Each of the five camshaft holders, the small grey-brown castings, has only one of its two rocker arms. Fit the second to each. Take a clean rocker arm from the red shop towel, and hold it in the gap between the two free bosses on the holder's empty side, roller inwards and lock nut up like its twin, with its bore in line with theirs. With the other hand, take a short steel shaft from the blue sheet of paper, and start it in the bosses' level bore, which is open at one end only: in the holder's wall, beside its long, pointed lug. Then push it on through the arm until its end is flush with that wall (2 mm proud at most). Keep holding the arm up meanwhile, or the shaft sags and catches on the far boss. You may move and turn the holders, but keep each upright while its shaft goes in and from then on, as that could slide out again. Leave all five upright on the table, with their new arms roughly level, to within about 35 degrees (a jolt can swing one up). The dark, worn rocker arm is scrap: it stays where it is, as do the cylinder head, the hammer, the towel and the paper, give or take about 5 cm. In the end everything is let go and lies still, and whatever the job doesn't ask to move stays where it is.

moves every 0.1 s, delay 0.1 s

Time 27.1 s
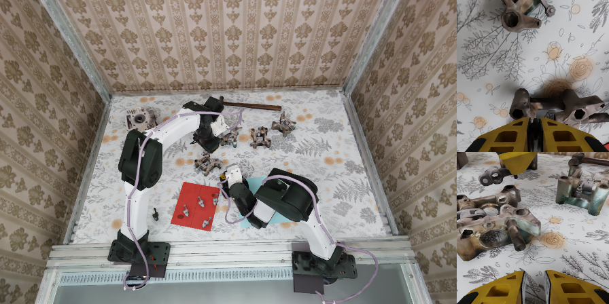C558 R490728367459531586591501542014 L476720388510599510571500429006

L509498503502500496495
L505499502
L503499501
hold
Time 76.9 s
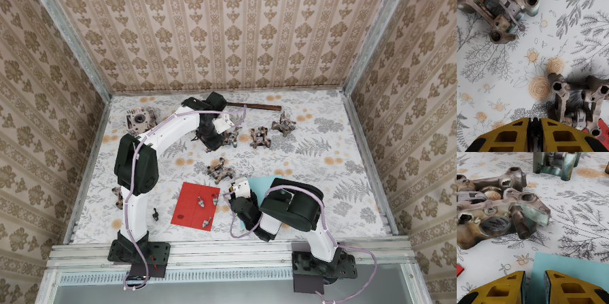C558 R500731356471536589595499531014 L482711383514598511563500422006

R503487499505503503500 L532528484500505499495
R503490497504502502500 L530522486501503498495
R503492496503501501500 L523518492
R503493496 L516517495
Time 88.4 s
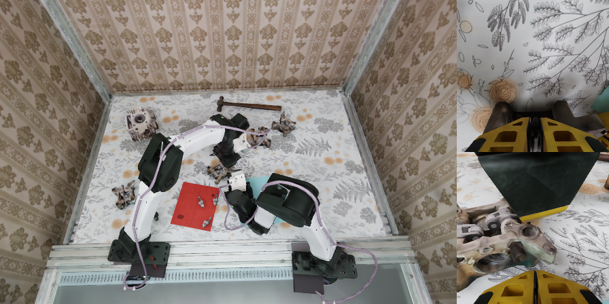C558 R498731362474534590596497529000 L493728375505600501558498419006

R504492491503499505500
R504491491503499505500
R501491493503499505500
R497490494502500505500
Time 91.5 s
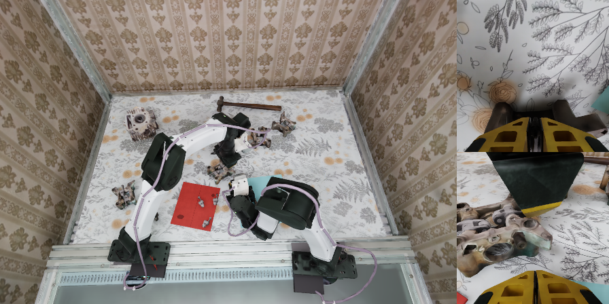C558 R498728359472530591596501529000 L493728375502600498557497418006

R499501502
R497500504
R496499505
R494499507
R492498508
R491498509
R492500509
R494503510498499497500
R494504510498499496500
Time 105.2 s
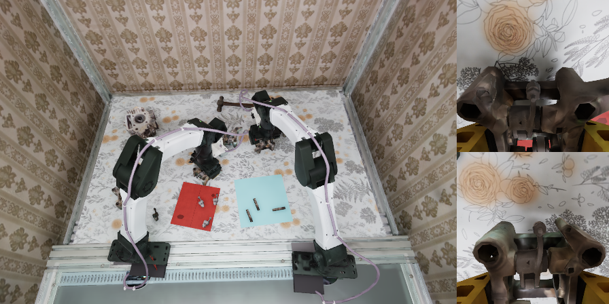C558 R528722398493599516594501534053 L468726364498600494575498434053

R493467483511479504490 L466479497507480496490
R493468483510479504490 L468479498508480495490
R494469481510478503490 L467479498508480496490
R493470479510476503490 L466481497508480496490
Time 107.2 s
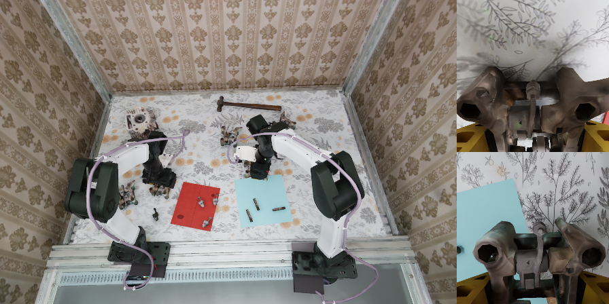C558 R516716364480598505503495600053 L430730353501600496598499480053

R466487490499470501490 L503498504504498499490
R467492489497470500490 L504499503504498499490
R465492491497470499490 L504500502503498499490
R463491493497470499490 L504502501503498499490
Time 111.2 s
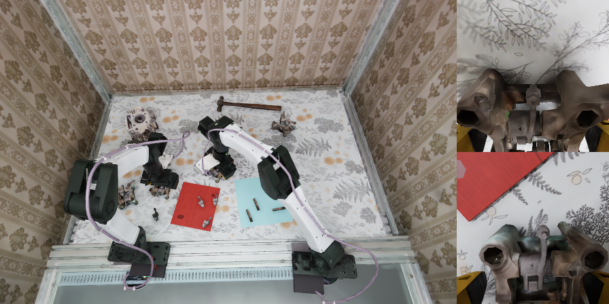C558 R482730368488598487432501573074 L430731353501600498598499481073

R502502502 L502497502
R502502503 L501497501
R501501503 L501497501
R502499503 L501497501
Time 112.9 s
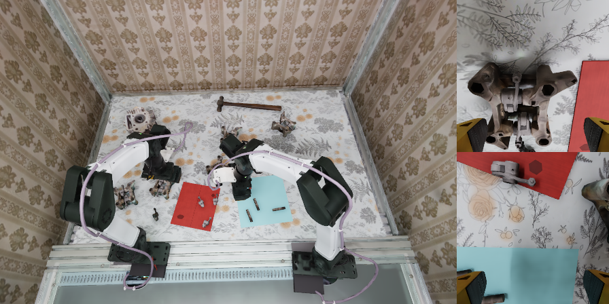C558 R502722343478598503499497600074 L438718354502600502599498484073

R515488471514578523500 L571505475497485501500
R517487471514579523500 L572510477497483502500
R517487473514575523500 L567512482497482502500
R517488476513571523500 L564512486498482501500
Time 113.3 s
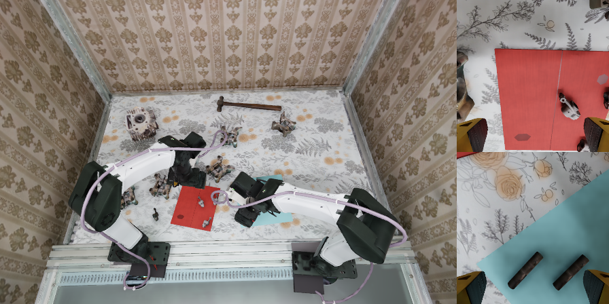C558 R511724325479595524558492581074 L463720346501600500599499489073

R514493482512560521500 L553510491500484501500
R512497487511550519500 L545508494500487500500
R508501499509535514500 L531507497500490500500
R505503506508522510500 L521506500500493500500
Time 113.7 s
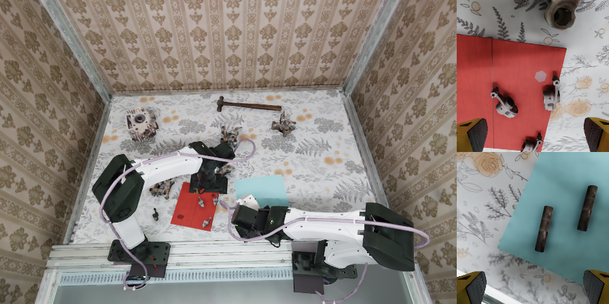C558 R515725316484591537588496548074 L479721342501600500600499499073

R502499511508514509500 L511506501500495500500
R498497511508509508500 L506505502
R495495511508507508500 L504505503
R493493510508505508500 L504505503
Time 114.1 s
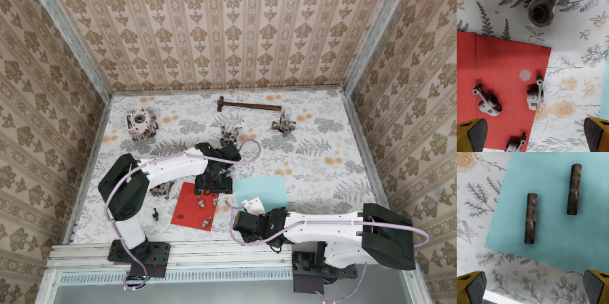C558 R517727316487591539591496541074 L481722342501600500600499502073

R493494510508505508500 L503505503
R493494510508504507500 L503505503
R493493509507504507500 L503504502
R493492507505503506500 L502502502
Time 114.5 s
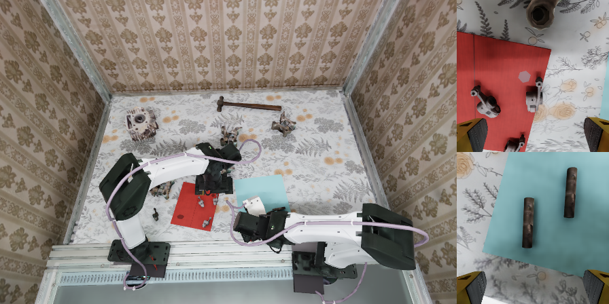C558 R517727317486589543592496538074 L481723342500600499600500503073

R494493505504501505500 L502501501
R496496502502500503500
R498499500
hold
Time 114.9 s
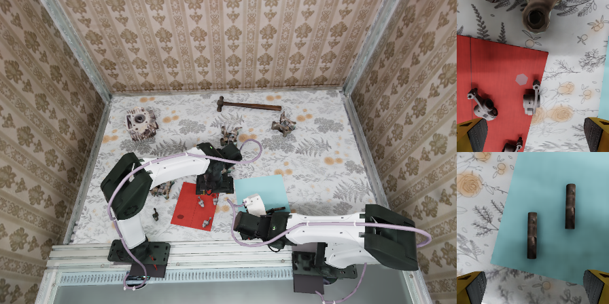C558 R515725319482587546593499537074 L482723343501600500600499503073

hold
hold
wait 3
R500504502499500499460 L500504502500501501464
R498507505499501499460 L500507505500501501464
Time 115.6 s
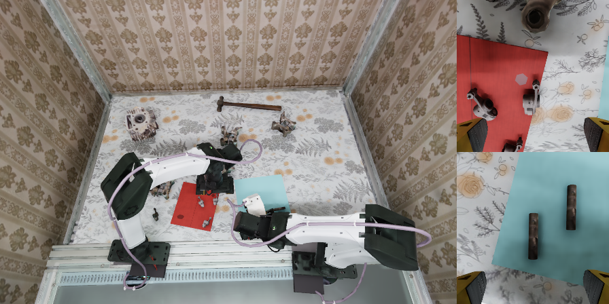C558 R515725319482587546593500537046 L482723342500600499600500503048

R496512509499502500470 L500513508500501500481
R494518512499503499491 L500517511
R495519512499503500495 L500518510
R495519510 L498520509
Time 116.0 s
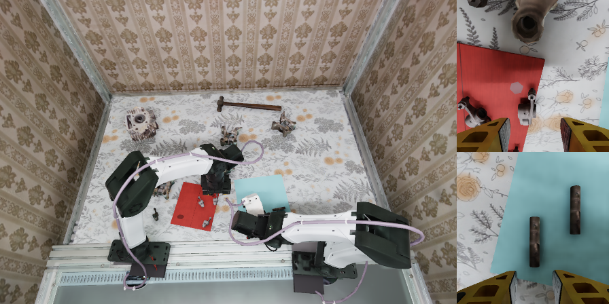C558 R514730321485587547594499534027 L484728345501600500600499503038

R496515506 L496518505
R496514505 L494517502
R497512504 L492515500
R499511503 L492514499
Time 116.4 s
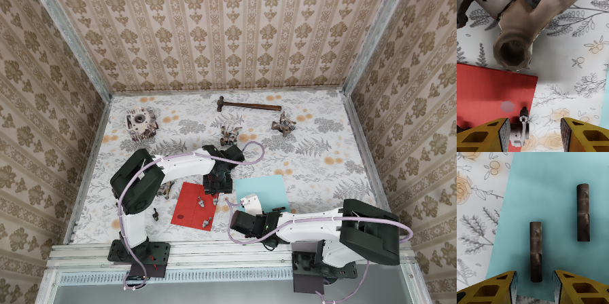C558 R513733321484587547594500533027 L485731346502600501600498503038

R500508503 L491511499
R500506503 L491509499
R500505502 L490507498499502502500
R501505502 L490507498499502502500
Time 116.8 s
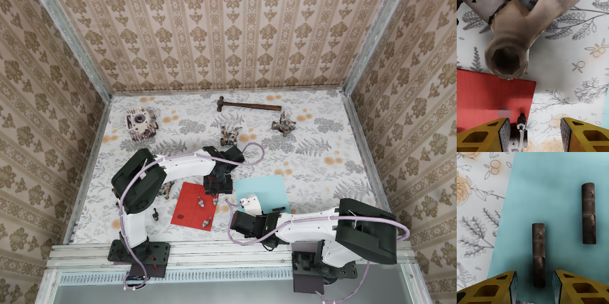C558 R513733322483586547594501533027 L485732346503600501600497503038

R502505502 L490507498498502503500
R502505502 L490506498498501503500
R501505501 L491505498
R500503500 L493503498
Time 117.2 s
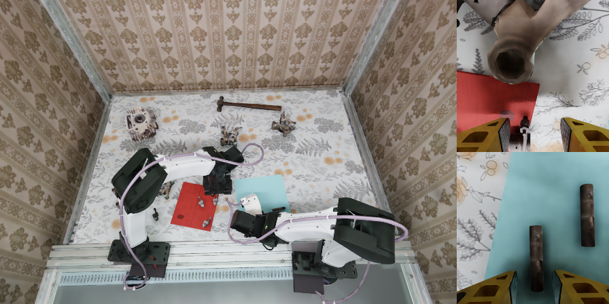C558 R514734322484587547594500533027 L483733346501600500600499503038

L496502498
L498500500
L498500499
hold
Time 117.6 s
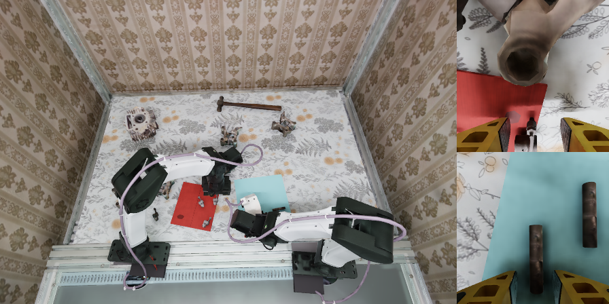C558 R513735322484587546594499534027 L483733346501600500600499502038

hold
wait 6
R500500500500500500474 L499500500500500500462
R500500500500500500474 L499500500500500500462
R500500500500500500490 L499500500500500500484
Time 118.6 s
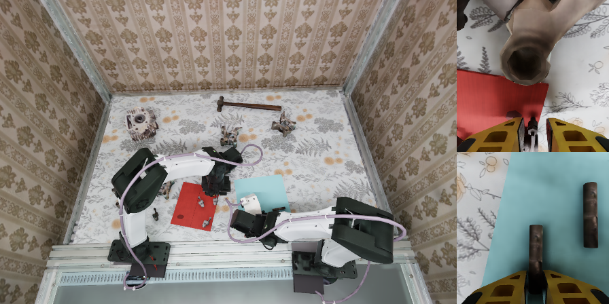C558 R513735322484587546594500534009 L483733346500600499600500502007

R500500500500500500492 L499500500500500500494
R500500500500500500492 L499500500500500500494
R500500500500500500492 L500500500500500500494
L499498500
L499497499
R501498500 L498492499500501501494
R502497499500500499492 L497487498
R502493499 L494472502500504501494
R503488498500499498492 L491457506501507501494
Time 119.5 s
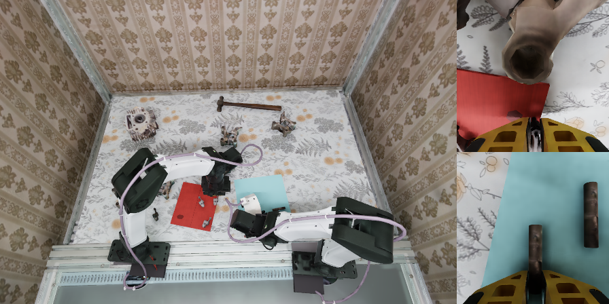C558 R513735322484587546594500534009 L481733345498600498600502501007

R503475501501494499492 L480449527505516497494
R501462504502490500492 L470446546510524493494
R509461520507477504492 L457451557513529493494
R519467532511467506492 L453457559514533494494
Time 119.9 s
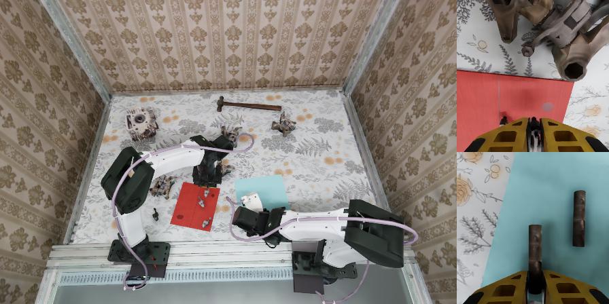C558 R514727324478586546591501540009 L470723355500600500599500489007

R529482533512465505492 L455461560514535495494
R524491526512465504492 L458461561515536494494
R507493517509471504492 L473469562515531494494
R498491513508477505492 L488480560513526494494
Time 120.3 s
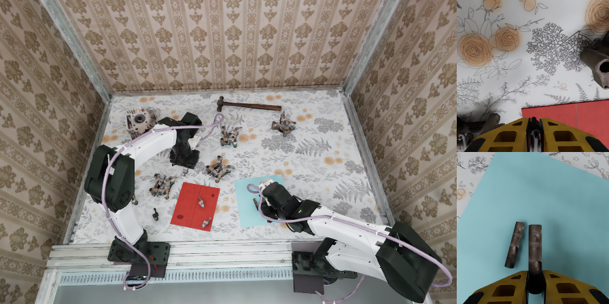C558 R529726336467583545581499559009 L450715374503600509593500464007

R490488507507483506492 L519487556510519495494
R487489504506488506492 L542494553506512495494
R488489502505492505492 L550494546505508495494
R489490502505495505492 L549490537504505495494
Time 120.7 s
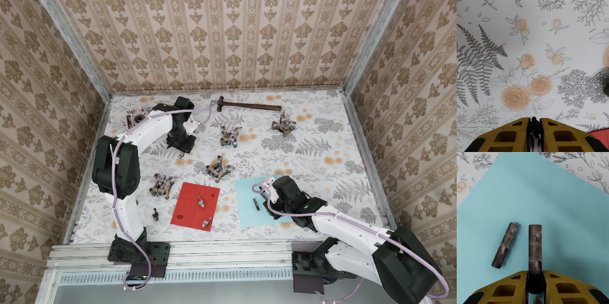C558 R528725337462582543575499566009 L456716388505599513589502454007

R491490503504496505492 L537488525503503495494
R491490503504497505492 L528489519503502495494
R492491503504498505492 L518491511502500496494
R495494502503499503492 L515492507502500496494
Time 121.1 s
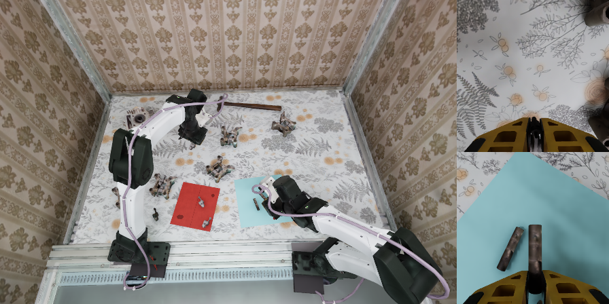C558 R527723337458579545573500568009 L462716394506599514587502451007

R497497501 L514491506502500495494
L515491506503500495494
L515491507503500495494
L515491507503500495494
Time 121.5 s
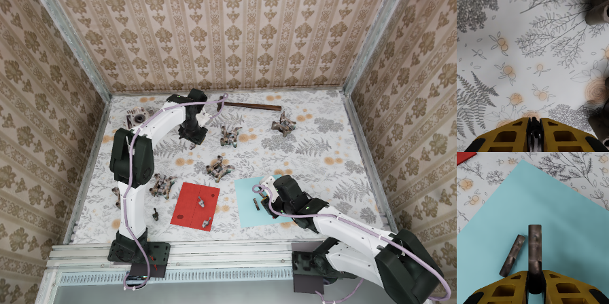C558 R526723338457578546573500568009 L462715394505599513587502451007

L514492506503500495494
L510495503501500496494
L506498502
L503499502
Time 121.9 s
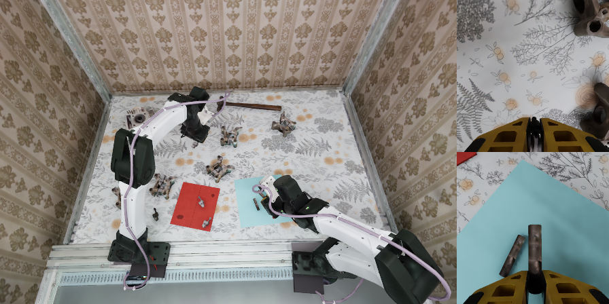C558 R526723338457578546573500568009 L465713395509598515587500451006

L501500502
hold
hold
hold
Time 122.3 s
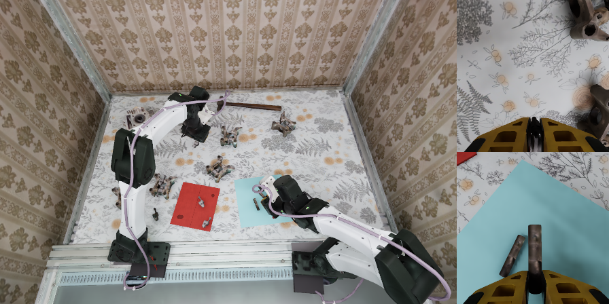C558 R526723338457578546573500568009 L466714395510598515587499451006

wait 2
R495500505
R490499511500500501492
R478499524
R466494537
R457487546504501503492
R454485548505501504492
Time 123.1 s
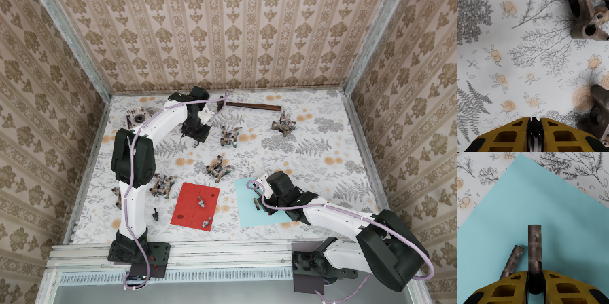C558 R518726345459581542572501569009 L466714395510598515587499451006

R460488542504502503492
R465493536502502502492
R472497526
R476500520501503500492
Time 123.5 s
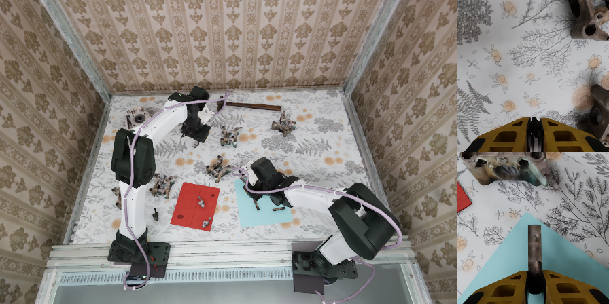C558 R509725354458580542571501570009 L466714395510598515587499451006

R482500515
R486499513501503500492
R490497511501503500492
R493496510501503500492
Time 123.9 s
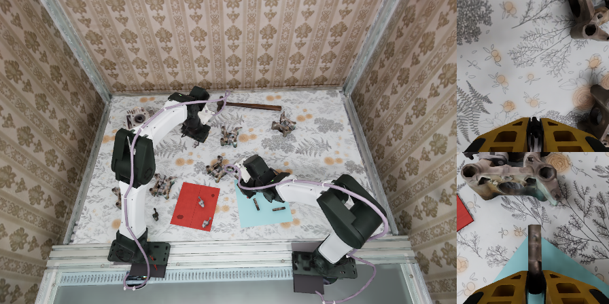C558 R505726356458581541571501570009 L466714395510598515587499451006

R494497508501503500492
R496498506
R496499506
R496498506
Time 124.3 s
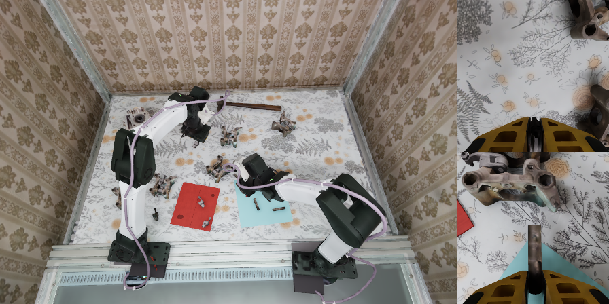C558 R505726356458580542571501570009 L466714395510598515587499451006

R497499505
R498499503
hold
hold
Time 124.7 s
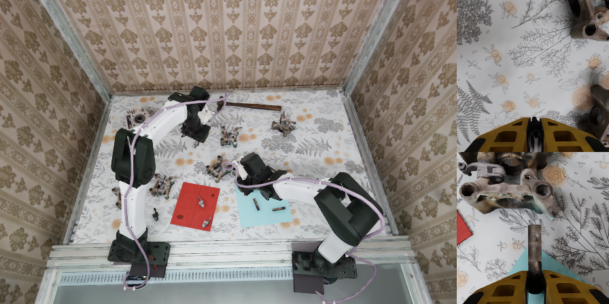C558 R504725358459580543573500569009 L466714395510598515587499451006

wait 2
R498501501
R495503502
R493503503499500499492
R493504503
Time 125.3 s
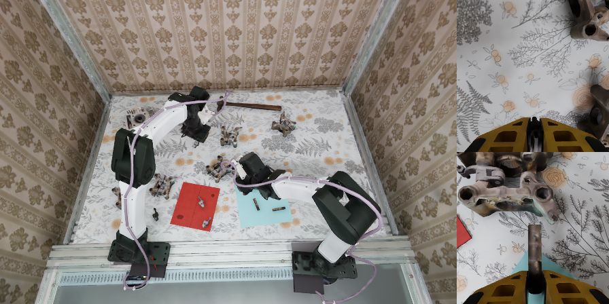C558 R502726359459580543573500568009 L466714395510598515587499451006

R495502503
R496503502498500499492
R496504502
R497504501
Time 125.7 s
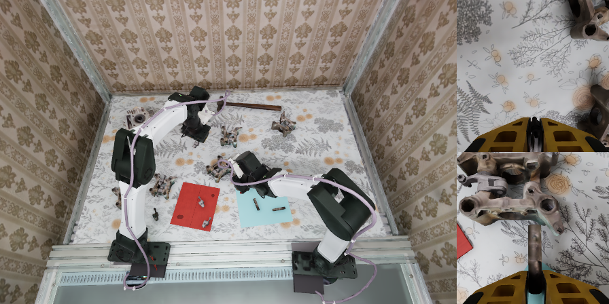C558 R500726361459580544573500568009 L466714395510598515587499451006

R500504498
R502504497
R502503497
R502503497
R502503497
R502504496
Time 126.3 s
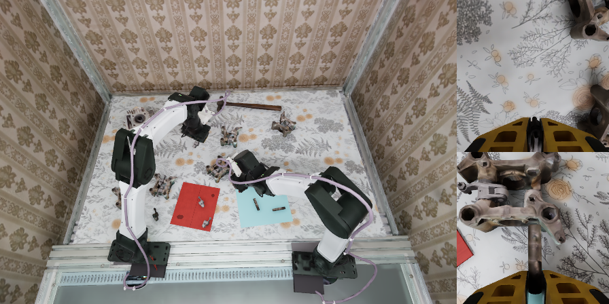C558 R499726361459581543573500568009 L466714395510598515587499451006

R502503497
R501502498
R501501498
hold
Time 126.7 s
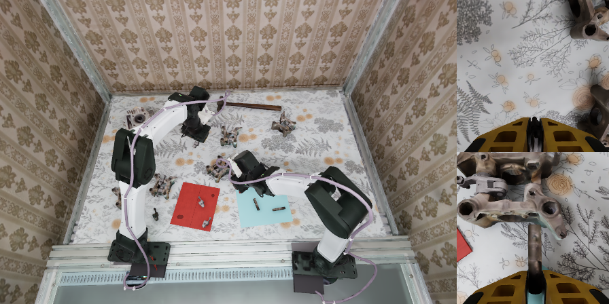C558 R500727360460581542573500568009 L466714395510598515587499451006

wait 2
R499501501
R498502502501499499492
R497502504
R496502505
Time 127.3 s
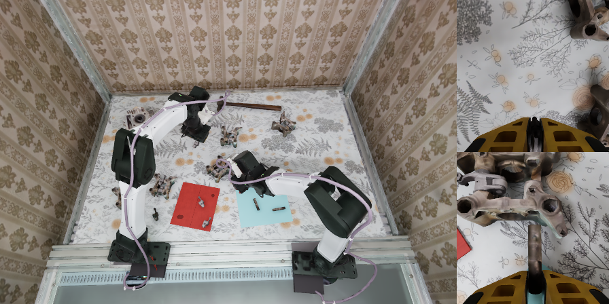C558 R500728360461582541573500568009 L466714395510598515587499451006

R495500506
R495500506501499500492
R496499505
R497499504
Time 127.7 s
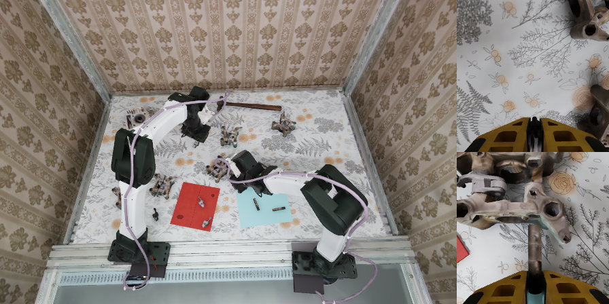C558 R499729361461582541573500568009 L466714395510598515587499451006

R499499502
R499499502
R499499502
R499499502
R499499502
R499498502
R499498502
R499499502
hold
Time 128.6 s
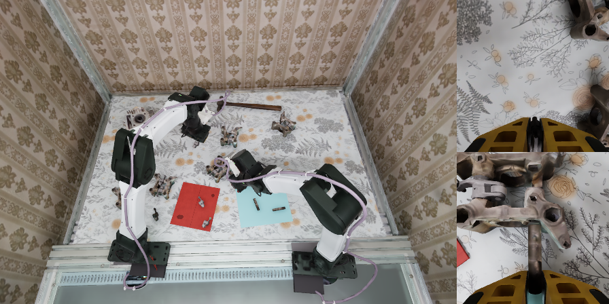C558 R498728362461582542573500569009 L466714395510598515587499451006

hold
hold
hold
hold
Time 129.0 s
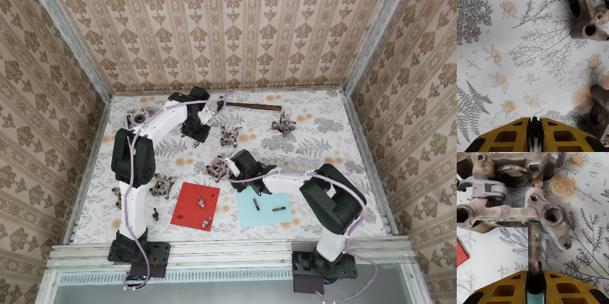C558 R498728362461582542572500569009 L466714395510598515587499451006

R499499501
R498499502500501501492
R497499503
R497500502
R498500502499502501492
R499501501
hold
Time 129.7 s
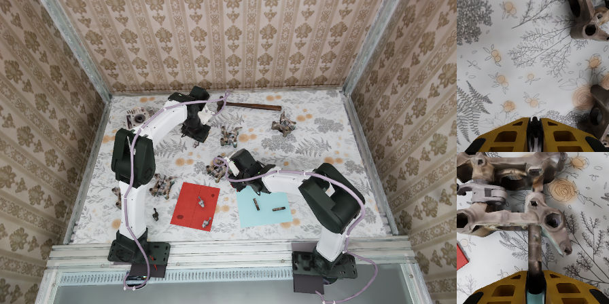C558 R497729362461582542572500569009 L466714395510598515587499451006

R499501501
R498500502499503501492
R497500503499503502492
R498500502499503502492
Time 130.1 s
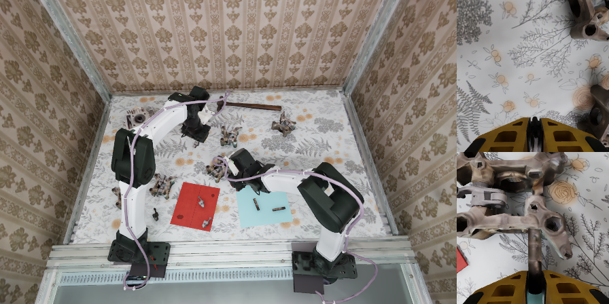C558 R497729363460582542573500569009 L466714395510598515587499451006

R499500500499503501492
hold
hold
hold
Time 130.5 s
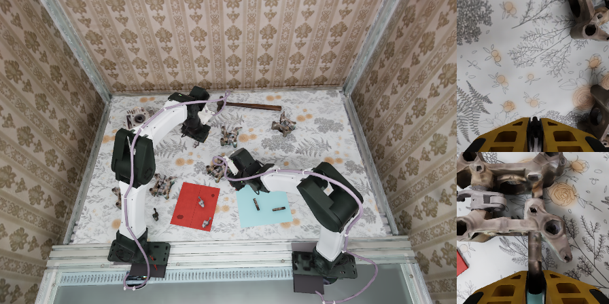C558 R497729363460582542573501568009 L466714395510598515587499451006

hold
R500500500498500499492
R500499501496498497492
R500498501495496495492
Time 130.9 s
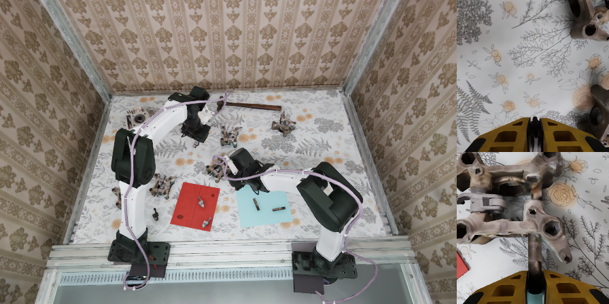C558 R496729364461582541574501567009 L466714395510598515587499451006

R502498500494495494492
R504499499496496495492
R504499498497496497492
R503500497498496498492
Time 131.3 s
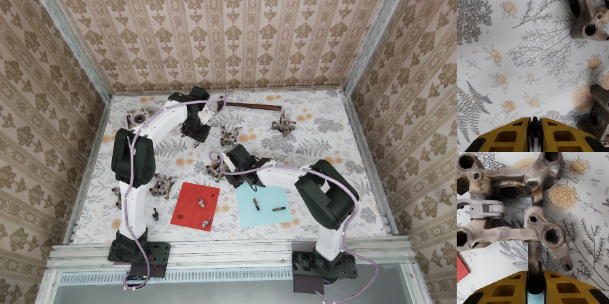C558 R496728364464585538574501568009 L466714395510598515587499451006

R503500498499496499492
R502500498499496499492
R502500498499496499492
R502500498
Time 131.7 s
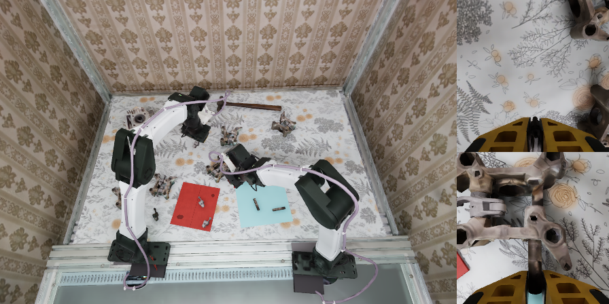C558 R496728364465586537572500569009 L466714395510598515587499451006

R501500498
R501500498
hold
hold
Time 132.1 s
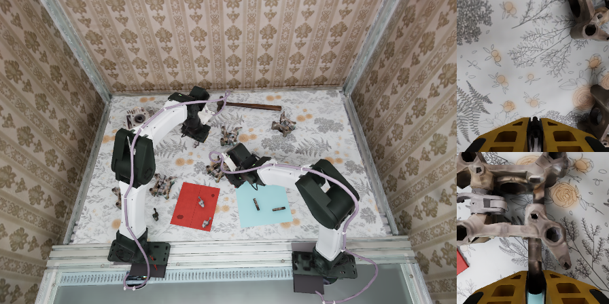C558 R496728364464586536571500571009 L466714395510598515587499451006

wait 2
R498500501
R497501504500501501492
R497501504
R495501505
R493501507
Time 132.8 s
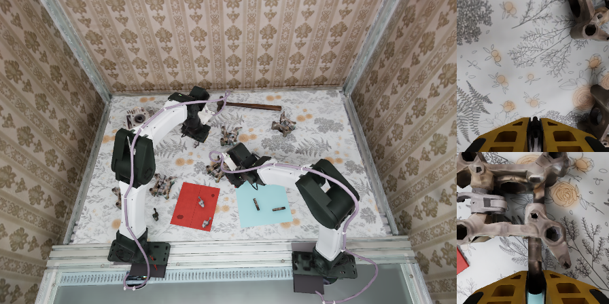C558 R496728364464586535571501571009 L466714395510598515587499451006

R493501507
R494501506
R496501505
R496501504
